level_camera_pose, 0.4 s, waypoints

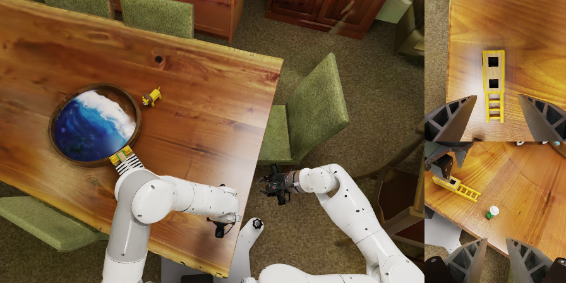R 171 1115 308, -57 81 14, -21 -31 93, 21. L 25 1218 205, 0 100 0, -99 0 13, 49. Camera 1285, -1 91 41, 100 1 0
R543779327443581514479469593021 L506805301500600500401500513049

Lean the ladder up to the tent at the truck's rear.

L507816301499600501401499513050
